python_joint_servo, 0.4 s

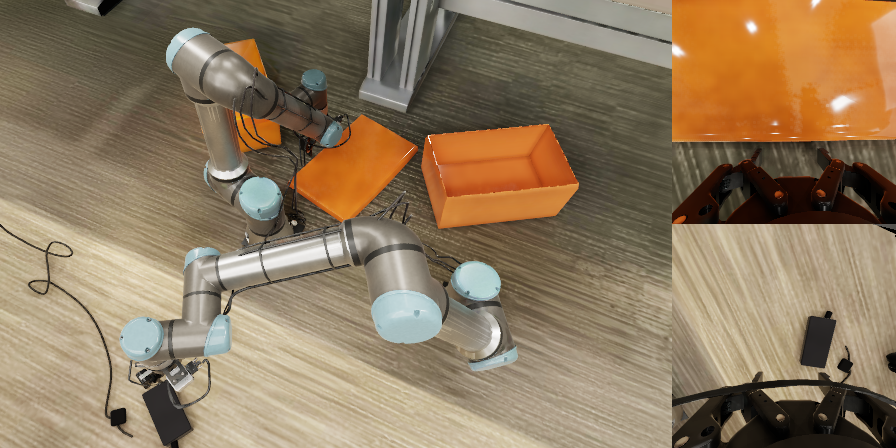R joints 212 -54 67 -109 -97 55, -487 277 157, 5 14 -99, -92 39 1, 88. L joints 72 -88 140 -142 -90 -93, 382 326 11, 0 1 -100, -96 26 0, 87. Camera -605 -205 1298, 48 22 -85, 42 -91 0
right.servo_j([3.699, -0.935, 1.173, -1.897, -1.686, 0.960])
right.gripper.move(0.088)
left.servo_j([1.253, -1.528, 2.440, -2.483, -1.566, -1.620])
left.gripper.move(0.087)

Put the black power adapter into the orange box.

right.servo_j([3.750, -0.633, 0.840, -1.772, -1.572, 1.169])
